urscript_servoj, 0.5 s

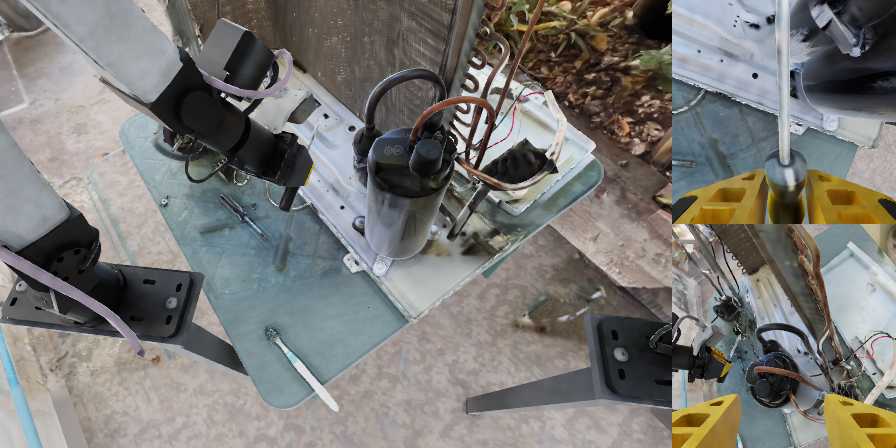R joints 15 49 50 -43 -21 10, 238 -181 533, 58 54 -62, 39 -84 -37, 42. L joints -28 104 25 12 16 -10, 229 140 233, 21 -42 -88, -39 -86 32, 17. Camera -89 7 722, 44 12 -89, 13 -99 -7
servoj([0.2590, 0.8631, 0.8792, -0.7451, -0.3748, 0.1754]) # right
rq_move(140) # right
servoj([-0.4822, 1.8106, 0.4392, 0.2041, 0.2880, -0.1778]) # left
rq_move(208) # left

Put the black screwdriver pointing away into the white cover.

servoj([0.3960, 0.7959, 0.7068, -0.5109, -0.4061, 0.3093]) # right
servoj([-0.4922, 1.5098, 0.3863, 0.1744, 0.4228, -0.2791]) # left
rq_move(255) # left
